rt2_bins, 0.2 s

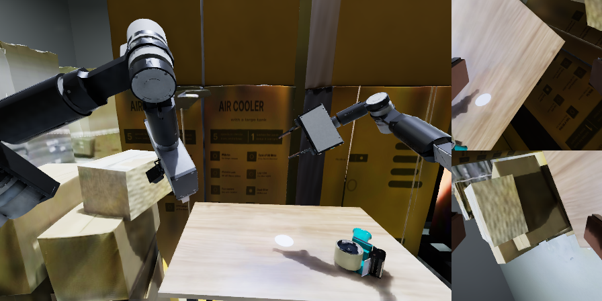R 857 -207 421, 36 76 -54, -41 -39 -82, 74. L 587 118 385, 67 8 -74, 61 50 61, 74. Base. Camera 111 0 579, 97 1 -23, 1 -100 0

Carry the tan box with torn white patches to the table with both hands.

0 133 130 132 130 134 126 0 130 125 132 125 126 132 0 128 128 128
